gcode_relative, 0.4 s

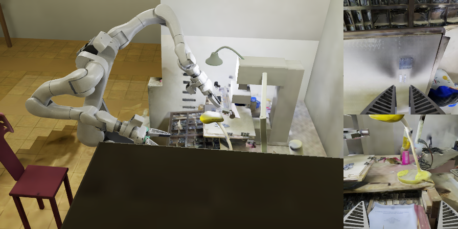R 357 -261 155, 94 0 -35, -1 -100 -2, 119. L 613 108 167, 57 10 -82, -3 99 10, 22. Camera 514 -1551 1217, -8 82 -56, 99 10 0

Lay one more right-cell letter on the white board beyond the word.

T2 G91 G1 X-48.2 Y1.8 Z5.1 A-1.8 B1.9 C-0.7 S22.6
